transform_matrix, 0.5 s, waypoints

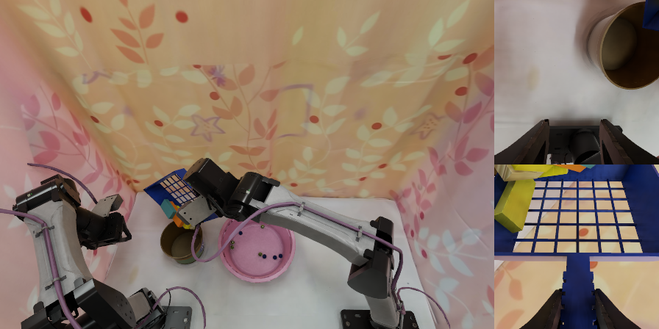R 274 158 294, 57 45 -68, 37 60 71, 20. L 167 389 221, 12 -19 -97, 15 -97 21, 35. Camera -83 23 859, 62 4 -79, 2 -100 -3
right matrix: -0.729 0.372 0.574 0.274 0.662 0.598 0.452 0.158 -0.175 0.710 -0.682 0.294; gripper: 0.020
left matrix: 0.981 0.147 0.125 0.167 0.169 -0.967 -0.190 0.389 0.092 0.208 -0.974 0.221; gripper: 0.035

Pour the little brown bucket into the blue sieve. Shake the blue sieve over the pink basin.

right matrix: -0.706 0.284 0.649 0.262 0.647 0.632 0.427 0.156 -0.288 0.721 -0.630 0.304; gripper: 0.000
left matrix: 0.981 0.147 0.124 0.166 0.169 -0.967 -0.191 0.389 0.092 0.208 -0.974 0.221; gripper: 0.036
